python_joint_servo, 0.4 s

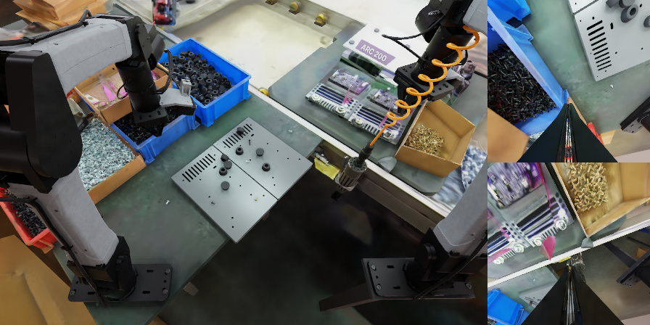R joints -4 111 102 -84 0 63, 354 -332 152, -5 1 -100, -92 -40 4, 5. L joints -8 104 85 -73 0 61, 323 263 116, -4 1 -100, -94 -35 3, 4. Camera -91 62 614, 54 -1 -84, -2 -100 0
right.servo_j([-0.064, 1.944, 1.787, -1.466, -0.007, 1.092])
right.gripper.move(0.005)
left.servo_j([-0.145, 1.818, 1.480, -1.270, -0.008, 1.068])
left.gripper.move(0.004)

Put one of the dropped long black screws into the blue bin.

right.servo_j([-0.231, 1.917, 1.672, -1.346, -0.009, 0.899])
right.gripper.move(0.000)
left.servo_j([-0.046, 1.932, 1.599, -1.248, -0.001, 0.906])
left.gripper.move(0.000)
